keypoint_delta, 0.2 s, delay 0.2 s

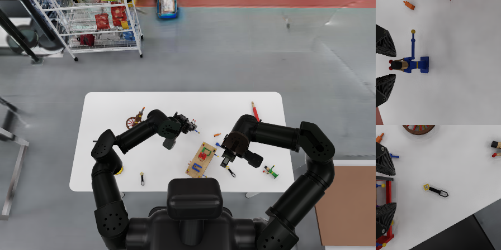R 178 1195 300, -1 100 0, -51 0 -86, 44. L 3 1255 516, 29 86 42, -82 0 58, 29. Camera 1346, -1 93 37, 100 1 0

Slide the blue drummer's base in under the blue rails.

R500500500502500504498500496 L503509504503500497495500502
